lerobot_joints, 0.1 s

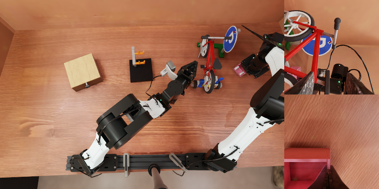R joints -28 132 104 -49 8 29, 425 -506 34, 13 -22 -97, -85 -52 0, 3. L joints -52 128 66 63 -14 -91, 393 -190 167, 78 -62 2, -1 3 100, 39. Camera 60 23 786, 32 2 -95, -1 -100 -2
{"right_j1.pos": -27.7, "right_j2.pos": 132.4, "right_j3.pos": 104.0, "right_j4.pos": -48.8, "right_j5.pos": 7.6, "right_j6.pos": 29.3, "right_grip.pos": 3, "left_j1.pos": -52.2, "left_j2.pos": 127.9, "left_j3.pos": 65.9, "left_j4.pos": 63.3, "left_j5.pos": -13.5, "left_j6.pos": -91.5, "left_grip.pos": 43}

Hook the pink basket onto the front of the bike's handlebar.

{"right_j1.pos": -27.7, "right_j2.pos": 129.0, "right_j3.pos": 108.4, "right_j4.pos": -53.5, "right_j5.pos": 7.2, "right_j6.pos": 29.4, "right_grip.pos": 0, "left_j1.pos": -53.1, "left_j2.pos": 128.6, "left_j3.pos": 67.9, "left_j4.pos": 62.4, "left_j5.pos": -24.5, "left_j6.pos": -91.3, "left_grip.pos": 44}
